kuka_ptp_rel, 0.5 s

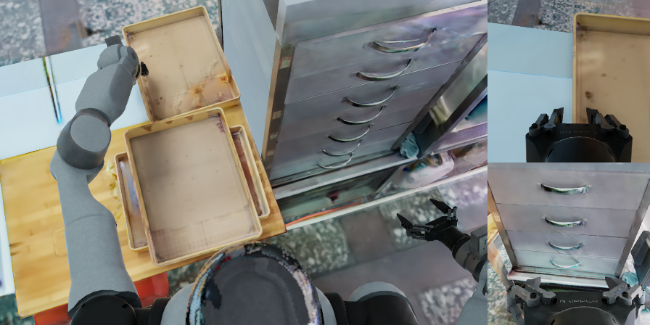R joints -109 65 85 112 14 -26 -66, 295 -460 147, 74 31 -59, 38 -93 -2, 102. L joints 167 69 -80 -24 -152 34 -18, 790 330 42, 46 5 -88, 31 -94 11, 39. Camera 1 13 1232, 37 -2 -93, -3 -100 1

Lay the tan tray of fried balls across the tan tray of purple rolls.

L: PTP_REL {A1 0.07, A2 0.10, A3 -0.04, A4 0.25, A5 0.05, A6 0.15, A7 0.07}
L: GRIP(40.0)
